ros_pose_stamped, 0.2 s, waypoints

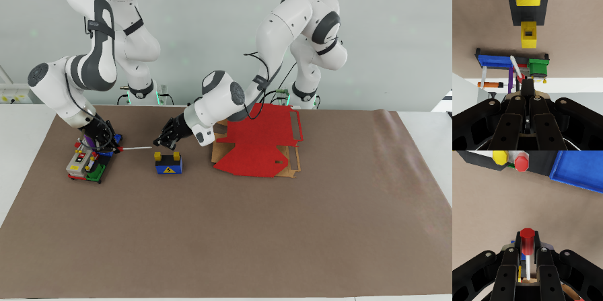R 471 -400 114, -1 31 -95, -100 -7 -1, 17. L 484 -245 167, 0 -76 -65, 100 0 1, 3. Camera 1059 -56 891, -60 5 -80, 3 100 4
right_pose: {position: {x: 0.4709, y: -0.4004, z: 0.1136}, orientation: {x: -0.724, y: 0.672, z: 0.111, w: 0.110}}
right_gripper: {position: 0.0170}
left_pose: {position: {x: 0.4842, y: -0.2448, z: 0.1674}, orientation: {x: 0.644, y: 0.642, z: -0.293, w: 0.297}}
left_gripper: {position: 0.0027}

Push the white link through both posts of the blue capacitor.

right_pose: {position: {x: 0.4874, y: -0.4059, z: 0.0988}, orientation: {x: -0.703, y: 0.693, z: 0.115, w: 0.113}}
right_gripper: {position: 0.0004}
left_pose: {position: {x: 0.4853, y: -0.2532, z: 0.1467}, orientation: {x: 0.666, y: 0.639, z: -0.279, w: 0.265}}
left_gripper: {position: 0.0030}
